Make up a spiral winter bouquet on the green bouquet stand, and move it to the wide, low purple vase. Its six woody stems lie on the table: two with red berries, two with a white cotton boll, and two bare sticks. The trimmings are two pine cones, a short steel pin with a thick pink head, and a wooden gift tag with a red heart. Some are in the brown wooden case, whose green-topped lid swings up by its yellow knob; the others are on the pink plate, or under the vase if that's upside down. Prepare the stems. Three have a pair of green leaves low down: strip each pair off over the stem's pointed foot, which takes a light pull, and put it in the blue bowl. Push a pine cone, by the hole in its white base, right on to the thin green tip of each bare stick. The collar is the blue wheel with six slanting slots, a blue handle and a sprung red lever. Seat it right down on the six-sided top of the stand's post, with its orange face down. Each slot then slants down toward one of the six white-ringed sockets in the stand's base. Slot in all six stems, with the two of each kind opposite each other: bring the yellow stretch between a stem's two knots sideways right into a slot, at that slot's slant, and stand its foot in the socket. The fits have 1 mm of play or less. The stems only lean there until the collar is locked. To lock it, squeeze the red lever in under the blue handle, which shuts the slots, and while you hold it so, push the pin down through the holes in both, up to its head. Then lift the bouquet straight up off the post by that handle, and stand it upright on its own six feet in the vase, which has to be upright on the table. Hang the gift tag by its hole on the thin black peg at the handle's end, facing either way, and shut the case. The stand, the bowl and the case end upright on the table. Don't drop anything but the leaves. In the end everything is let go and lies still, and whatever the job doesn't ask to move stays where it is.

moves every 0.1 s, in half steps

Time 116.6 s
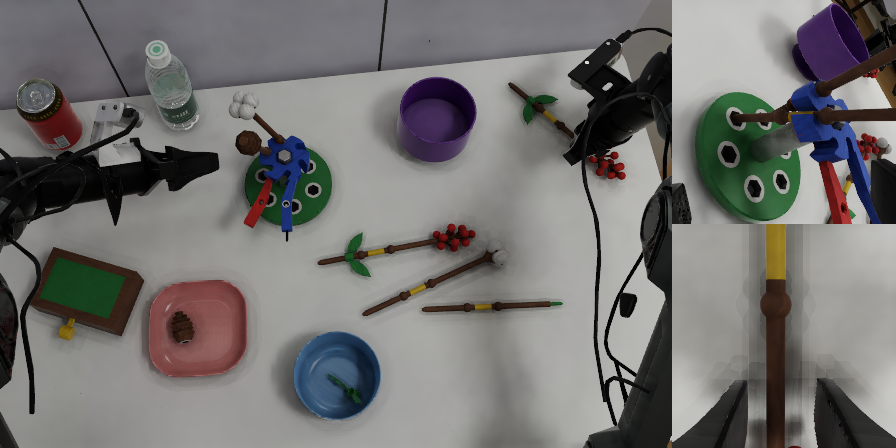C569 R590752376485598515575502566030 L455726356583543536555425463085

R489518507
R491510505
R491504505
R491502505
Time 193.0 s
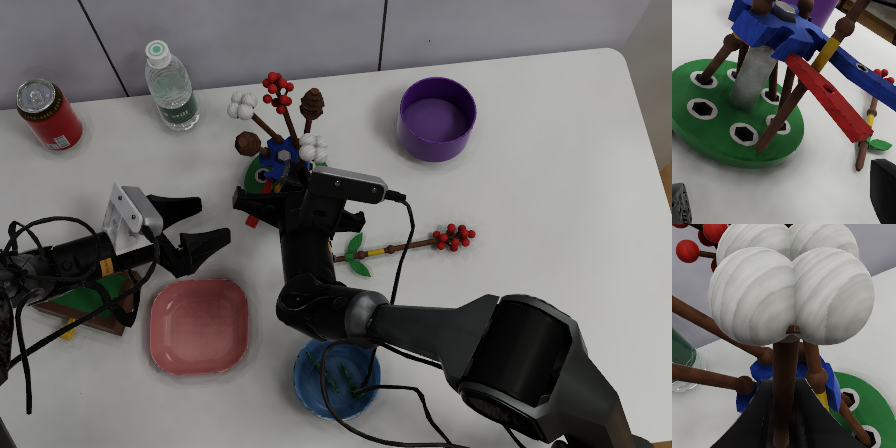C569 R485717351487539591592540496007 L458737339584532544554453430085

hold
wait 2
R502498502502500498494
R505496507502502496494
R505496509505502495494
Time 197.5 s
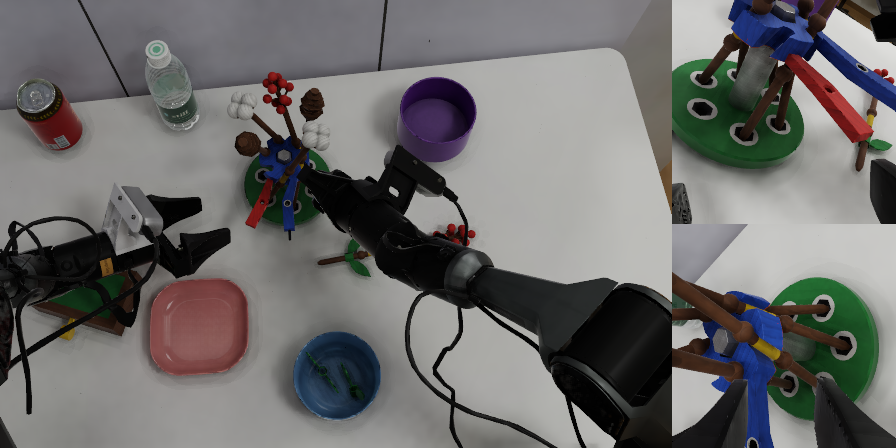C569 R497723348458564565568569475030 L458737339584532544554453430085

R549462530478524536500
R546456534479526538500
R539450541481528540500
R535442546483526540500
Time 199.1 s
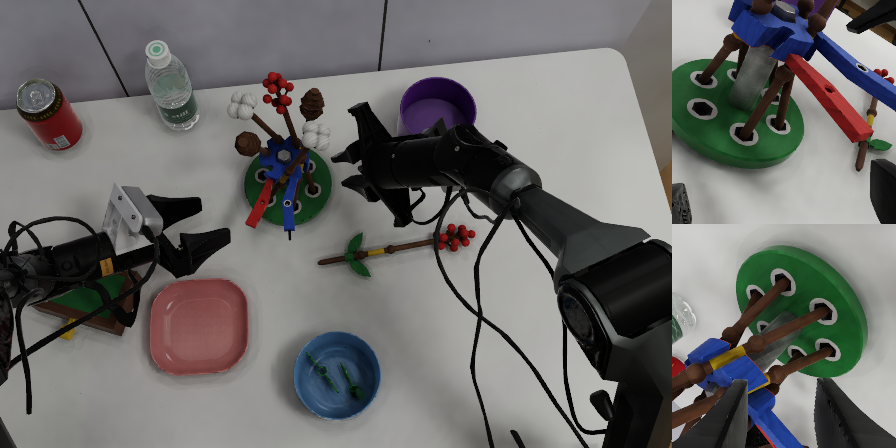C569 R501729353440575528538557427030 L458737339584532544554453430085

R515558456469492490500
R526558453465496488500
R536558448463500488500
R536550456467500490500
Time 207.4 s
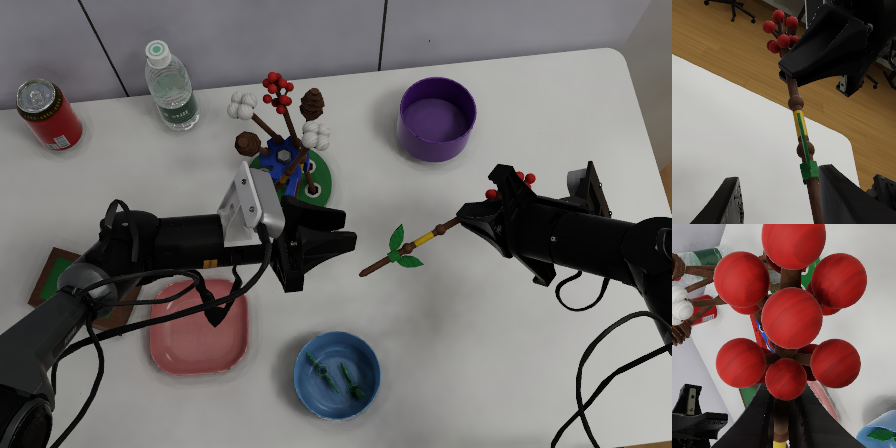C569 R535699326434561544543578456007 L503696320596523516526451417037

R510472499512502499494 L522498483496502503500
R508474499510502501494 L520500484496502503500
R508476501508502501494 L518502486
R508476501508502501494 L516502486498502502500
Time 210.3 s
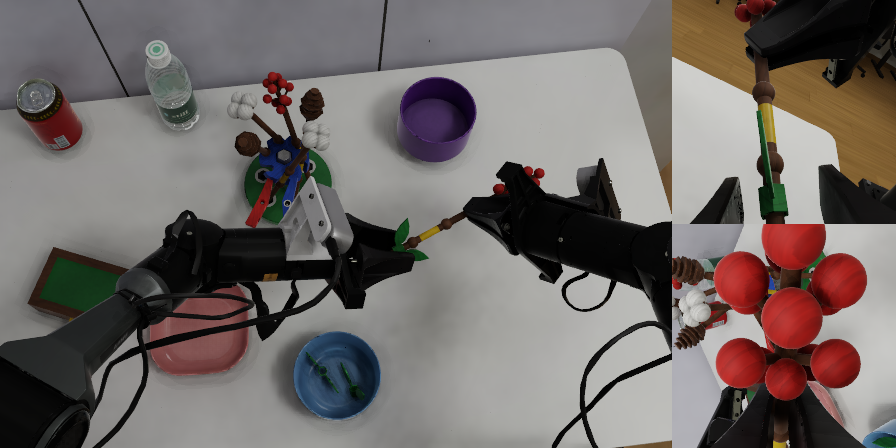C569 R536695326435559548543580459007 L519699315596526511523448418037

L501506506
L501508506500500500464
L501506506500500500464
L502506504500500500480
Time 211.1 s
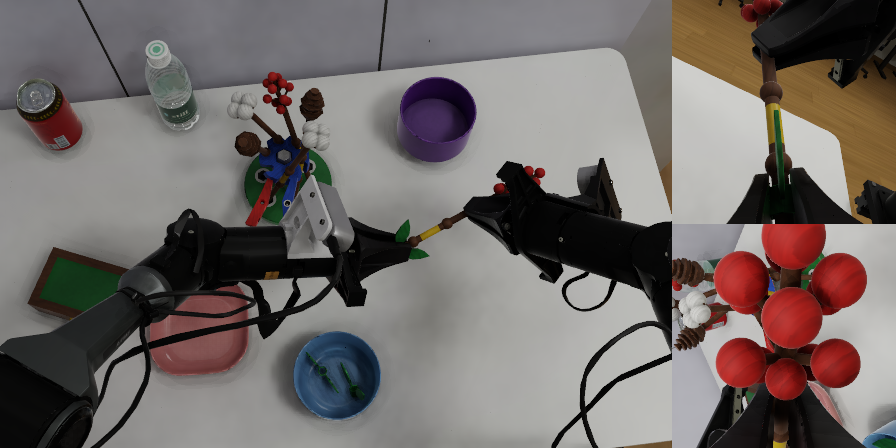C569 R537695327436559548543580459007 L519700316596526511524448418010

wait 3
L493502495
L485502490500502498491
L472506485
L462510479
L458514477
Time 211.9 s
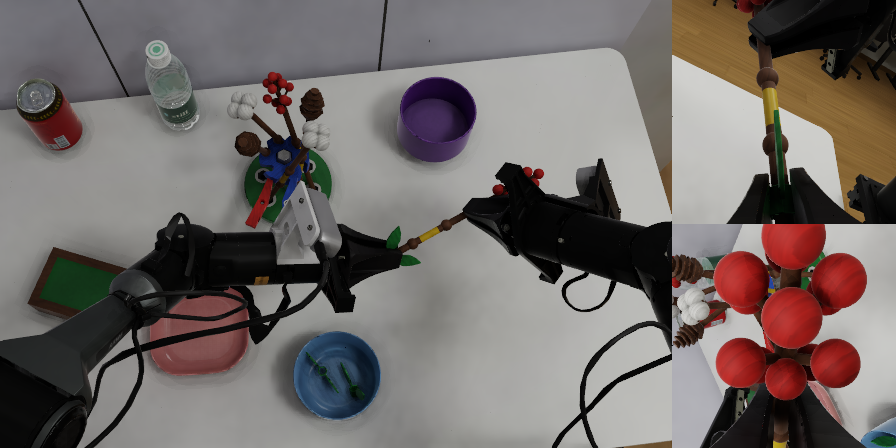C569 R536695326435559548543580459007 L516701314596525510522447418010

L458514479
L468510484
L471508486
L473508487
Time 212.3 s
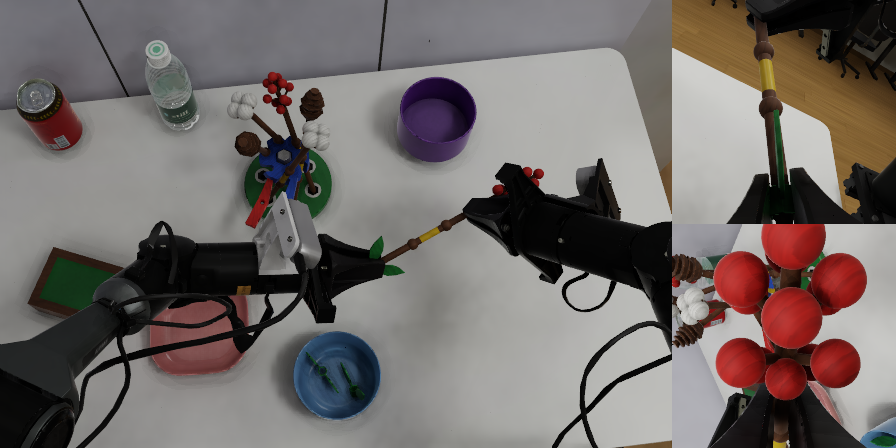C569 R536695326435559548544580459007 L512702311596524510522447418010

L473508487
L475506487
L481504490
L481504490
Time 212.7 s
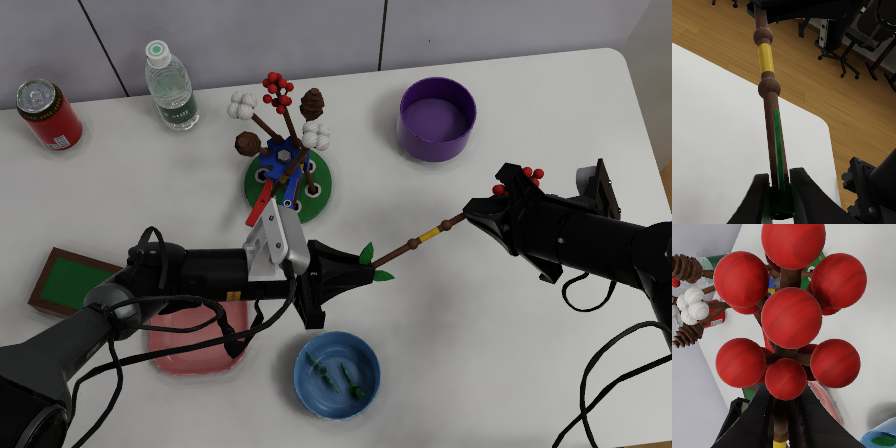C569 R536695326435559548543580459007 L509703310596524510522446419010

L481504490
L479504489
L485500490
L489498493
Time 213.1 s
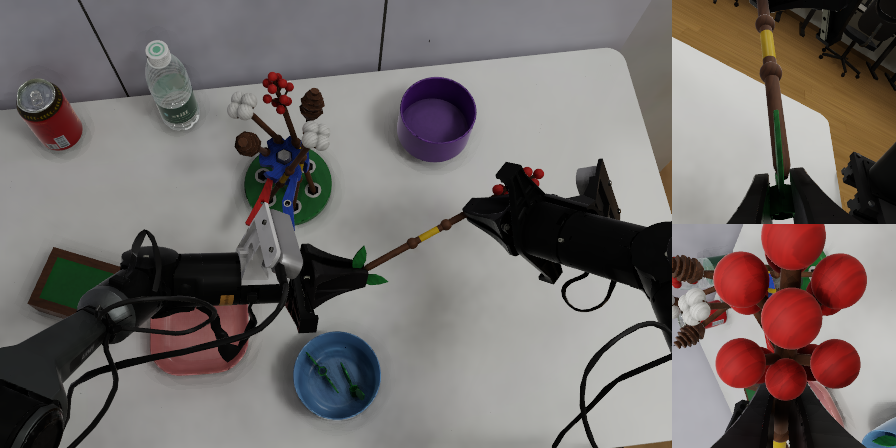C569 R536695326435559548543580459007 L507704310596525510522446419010

L493496493
L493496495
L493496495
L495496495
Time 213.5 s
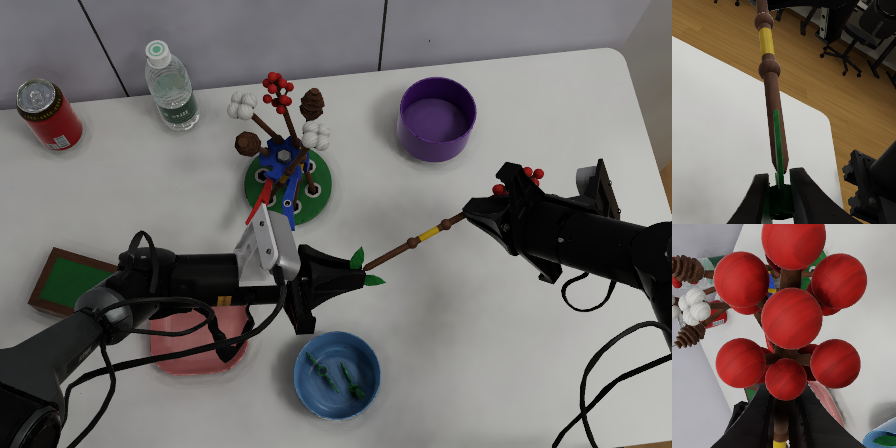C569 R536695326435559548543580459007 L507704309596525510523447418010

L498496496
L498498498
hold
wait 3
L500494496508498503491
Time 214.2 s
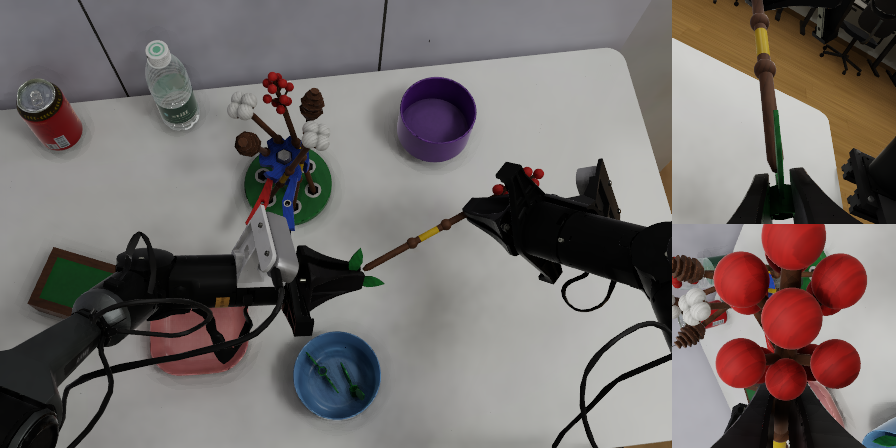C569 R536695326435559548543580459007 L506703309596525510522448418010

L499486492516498504491
L502480484530496506491
L509480479537496507491
L517494472543498511491
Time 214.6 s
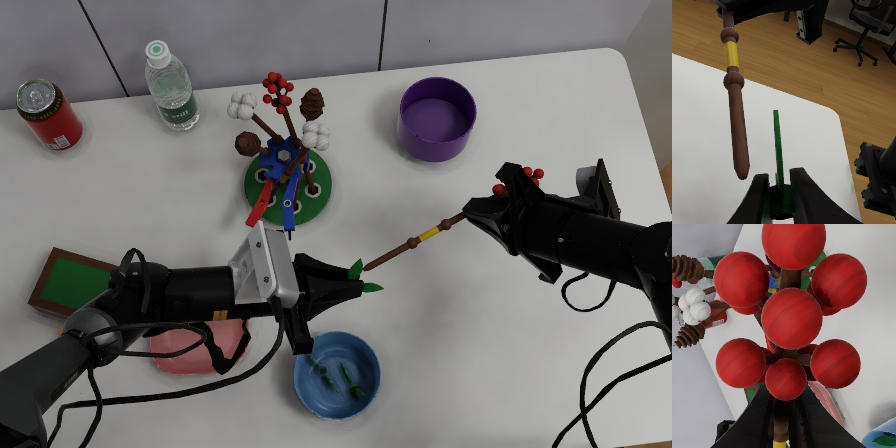C569 R536695326435559548543580459007 L506700305596525514523463410010

L521506472543498513491
L511540473538496521491
L499564476531492526491
L493554487520492520491
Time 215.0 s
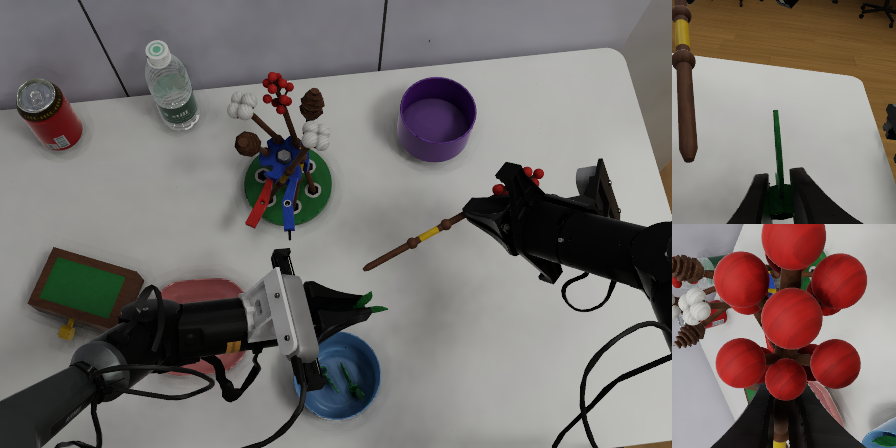C569 R536695326435559548543580459007 L508706299593532520526486405010

L490558487512494522491
L488564482505496523491
L485578474503498525491
L490558483502498518491
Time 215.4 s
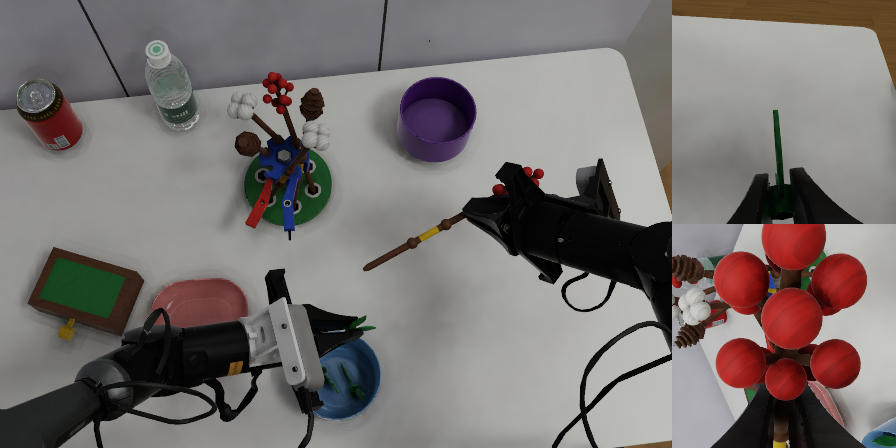C569 R536695326435559548543580459007 L505715296588541523528494404010

L488562478500500520491
L485572470497502522491
L480584461497504526491
L476582461497504526491
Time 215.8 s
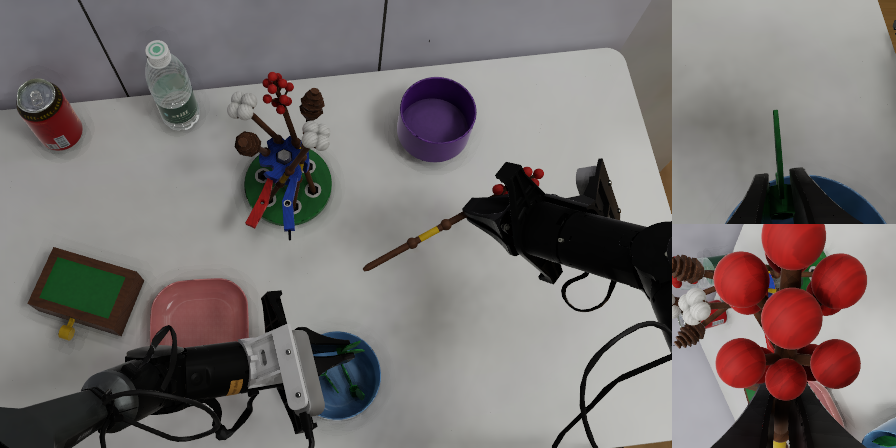C569 R536695326435559548543580459007 L503723291585549522526497404010

L476576463497504526491
L485552476498502518491
L492532487497500512491
L497518496497500506531
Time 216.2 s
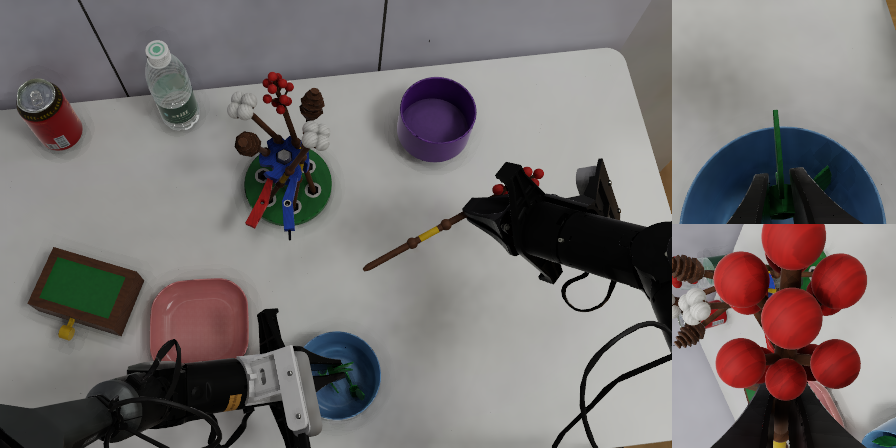C569 R536695326435559548543580459007 L500731287580556520524500403014

L498514498496498503531
L498514498496498503522
L498514498
L498512498
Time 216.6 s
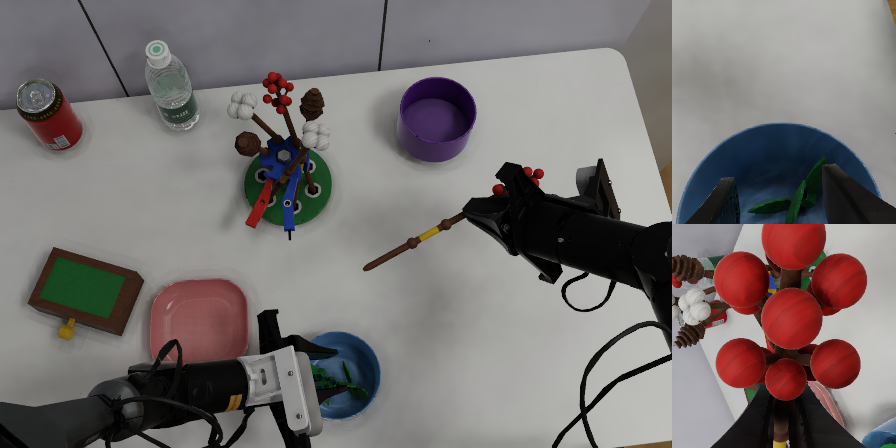C569 R536695326435559548543580459007 L500732287580557519524500403040

L498508498
L500504500
hold
hold
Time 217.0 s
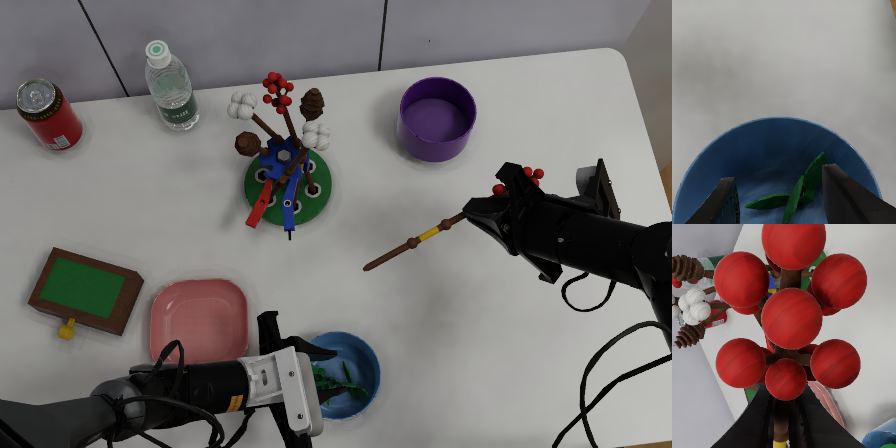C569 R536695326435559548543580459007 L500733286579558519524499403040

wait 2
L499490524506494499500
L498480550512488499500
R495498505506498499494 L493472574518482500500
R490496513511498495494 L489464589520478500500
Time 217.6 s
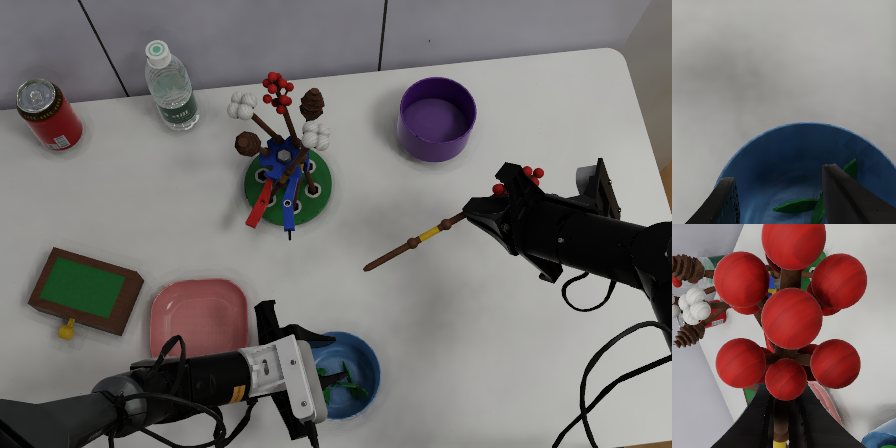C569 R536695327435559548544581461007 L500731292577558526530503405040

R488494519513498493494 L487462589520478498500
R481488524519498490494 L483458591520478500500
R474486529524498489494 L479454592522476501500
R474486531524498489494 L475454592522476501500
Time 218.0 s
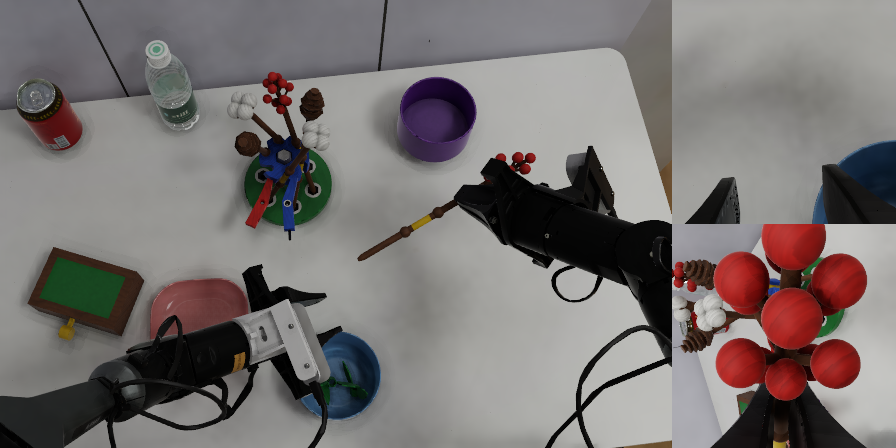C569 R533692330438557554550582471007 L497728306572556541542511410040

R472484531525498489494 L469454589520474502500
R468482528526498487494 L465452590518474502500
R467482526526498487494 L463454586516474504500
R465482524526498487494 L457456586516472504500
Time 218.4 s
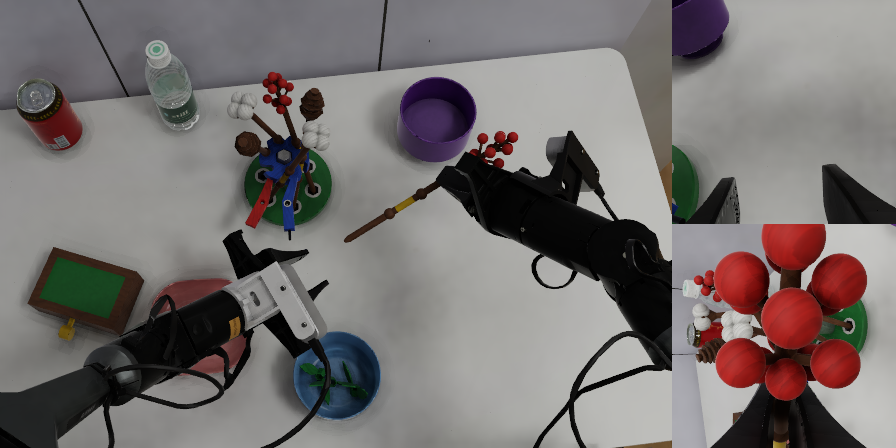C569 R528688334440552561556582486007 L492723319564555554554519418040

R465482522528498485494 L450456583513472506500
R465480520528498487494 L448458580511472505500
R463478520528498487494 L442462578507470507500
R462476518528498487494 L437466575505470507500
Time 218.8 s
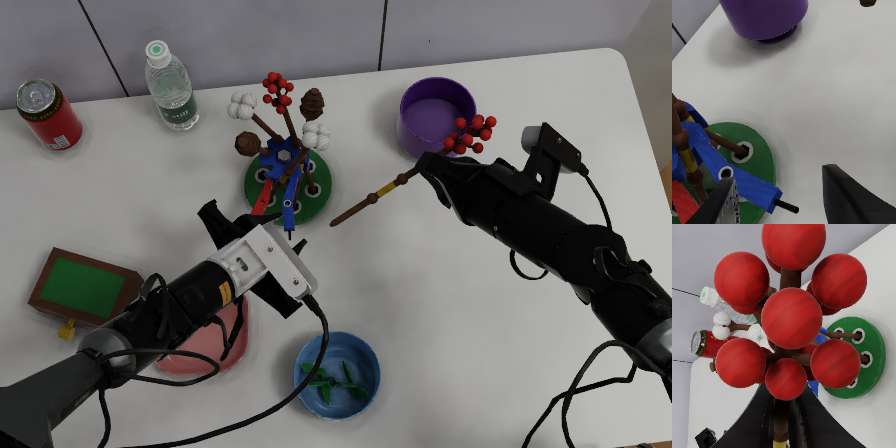C569 R522684337442545568562578501007 L484720331552556565565524428040

R464476516526500487494 L437470569503472506500
R464472514528500487494 L432474564501470508500
R462468514530502485494 L426478562497470508500
R466470512530502485494 L433482552495472507500
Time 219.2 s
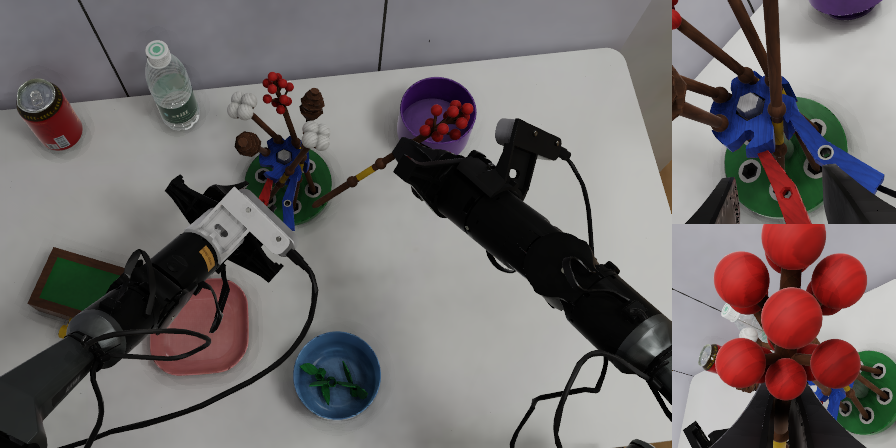C569 R516679339444537574567573513007 L473718340538559571576525440040

R467464510532504486494 L428488548489472505500
R465456510536506484494 L422494547483470504500
R471464509530506487494 L437496537486476502500
R469460506530510487494 L438498529480478500500
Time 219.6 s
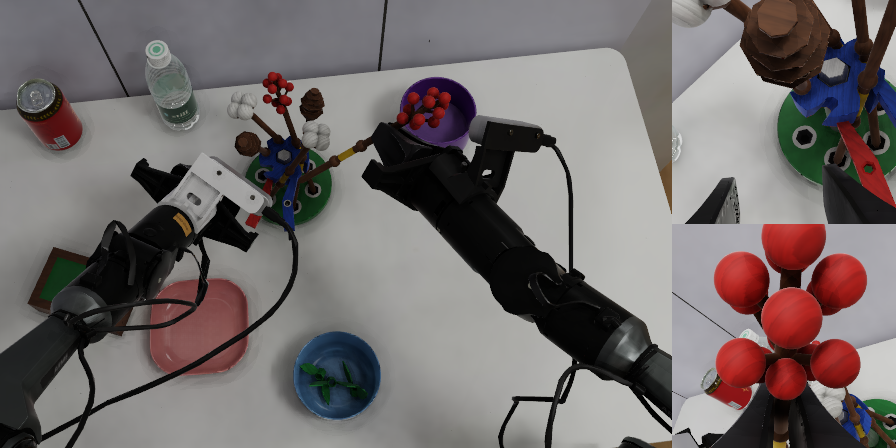C569 R510671340448527581572565525007 L462718346525567570584522449040

R463454504534512488494 L437500525474476495500
R454456495536514482494 L443500519469480488500
R453464490537516478494 L452500514468484484500
R446492481532516472494 L473492511469494476500
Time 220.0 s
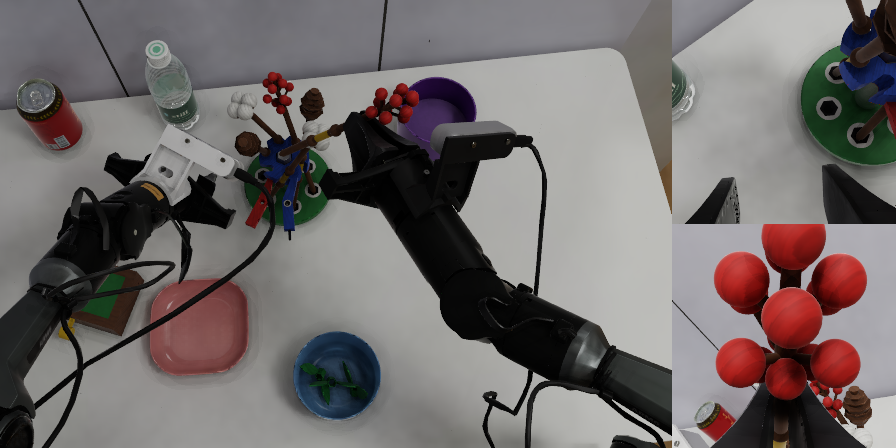C569 R502664338455514588579551532007 L454720349523577560590507457040

R438518476526518467494 L487484508471500470500
R438544478518516466494 L501474508480506469500
R442560483512514467494 L509466507485510470500
R451558488510510471494 L509466509491510473500
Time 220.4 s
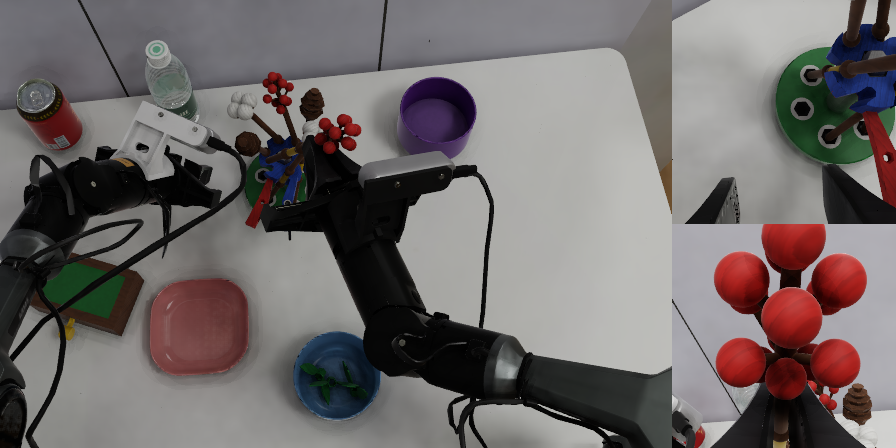C569 R492670335464512592590532531007 L454717349537579548589485457040

R454562497507510477494 L509466509497508477500
R453566502506508481494 L507466509500508482500
R455568507504508484494 L505468511502508486500
R456572513503508488494 L494468513504506486540
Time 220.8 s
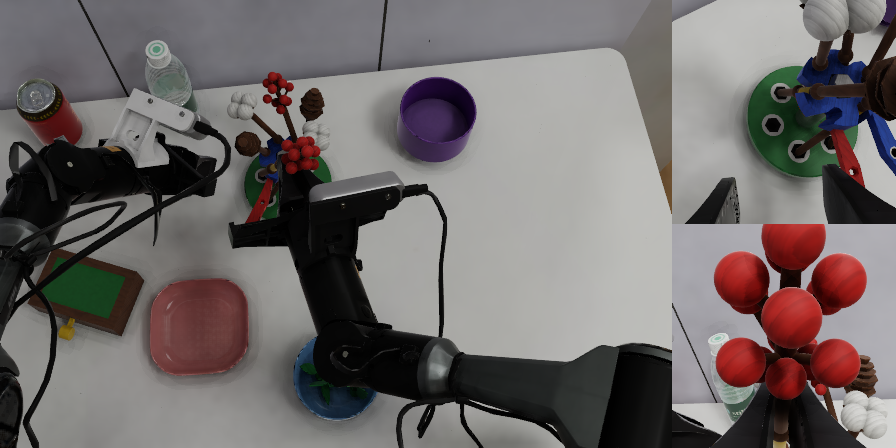C569 R485682336470515594594520527007 L456713350548576545585474454048

R459570519505508493494 L486468514503504488540
R461570522505510495494 L480468518505502489530
R465568526506508499494 L480476518502502484511
R468570530508508501494 L484482518501504478500
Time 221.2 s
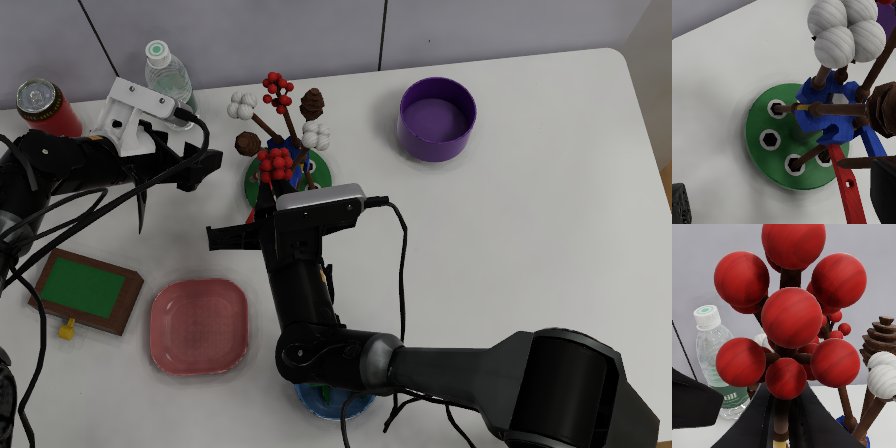C569 R478695340475515596596516523007 L454710353554571545582467454085

R472568531508506503494 L486488516499504476500
R478570534505506505494 L493504511495504475500
R482570536505506505494 L497522508493506475500
R484566534507506507494 L500530504491506477500
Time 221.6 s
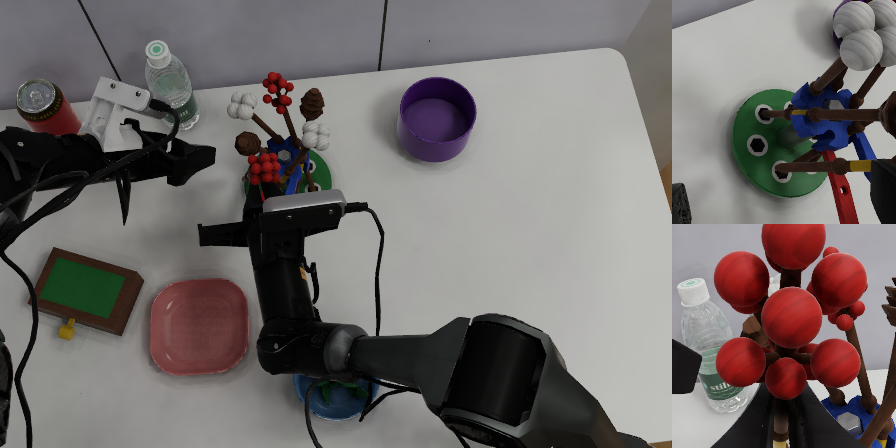C569 R475706344478514596596518520007 L453713354562566542577455456085

R488556529507504505494 L500542496490508481500
R491540521505504505494 L499542492490508485500
R494528515505502505494 L497540490491508489500
R497520512505502505494 L497536488493508491500
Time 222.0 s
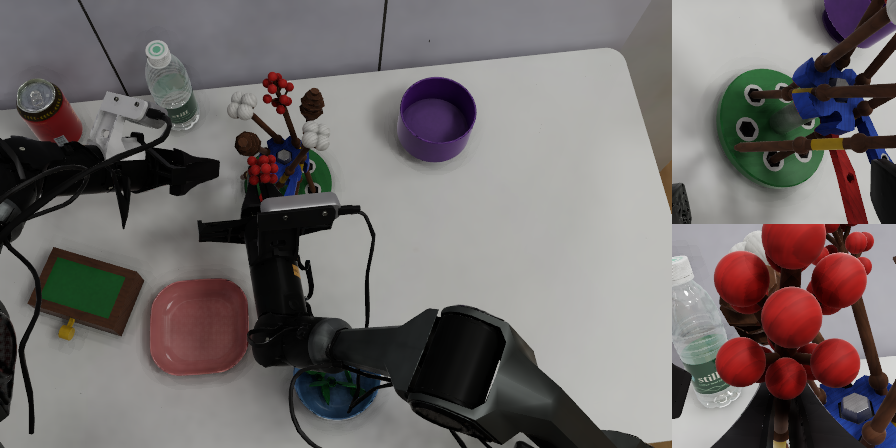C569 R473715349480512597597519517007 L454723353570563534571444457085

R497514508 L497526490497506496500
R500506504 L497520490497506496500
L497516490496504498500
L497514490498504498500
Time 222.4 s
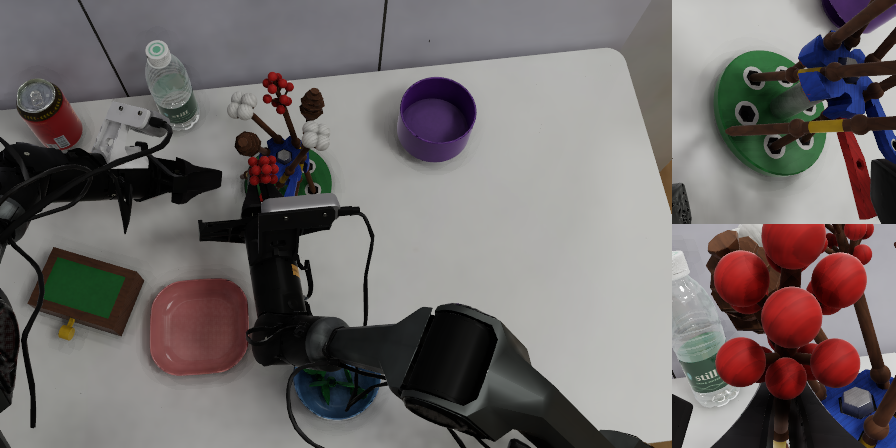C569 R473717349480512597596520517007 L454727351572562530569441458085

L495512489498504498500
L495512489498506498500
L495512489498504496500
L497512490498504496500
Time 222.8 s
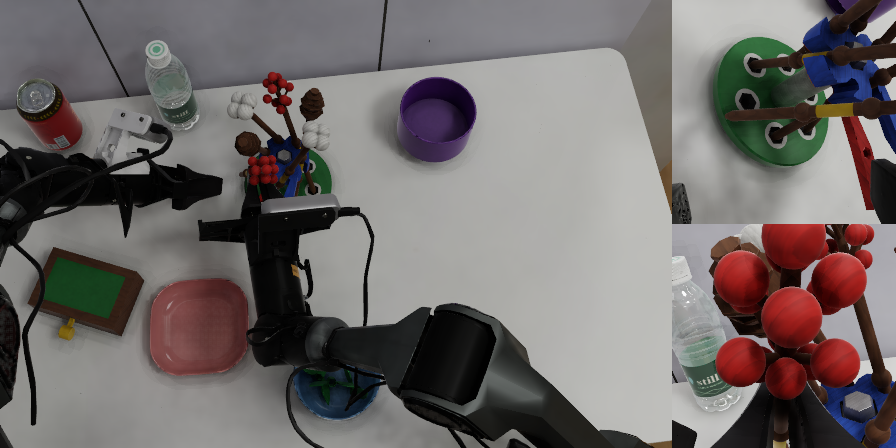C569 R473717349480510597596520517007 L454730350573562528568440458085

L497506494
L497500496
L496496498
L494494497
L494494497
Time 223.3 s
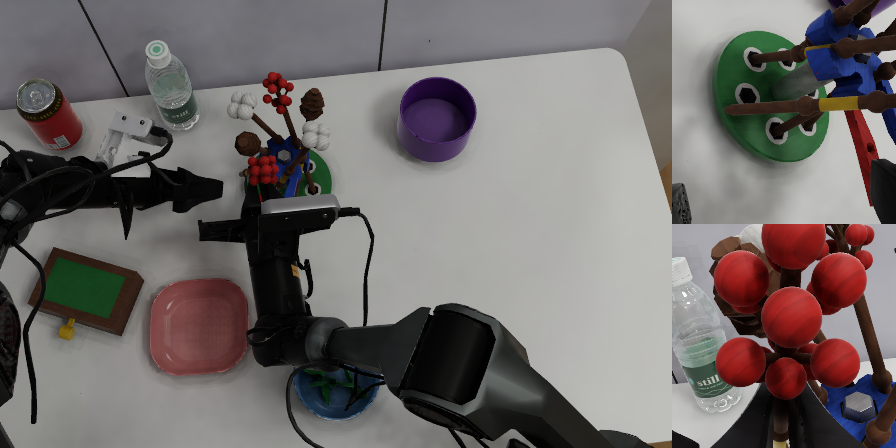C569 R473717349480510597596520518007 L454731349573562527567439458085

L496494498
L496496498
hold
hold
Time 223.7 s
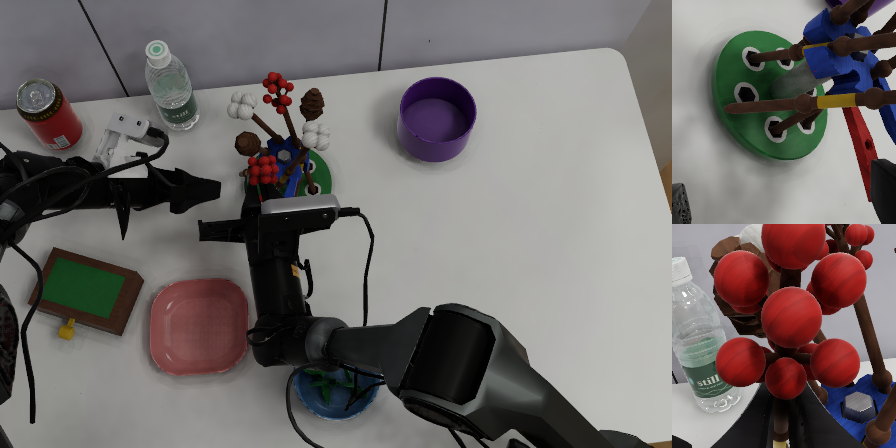C569 R473717349480510597596520518007 L454730349574561527566439457085

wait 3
R500502502496500498494
R502502504492500497494
R503502508489502493494
R503500510487502492494
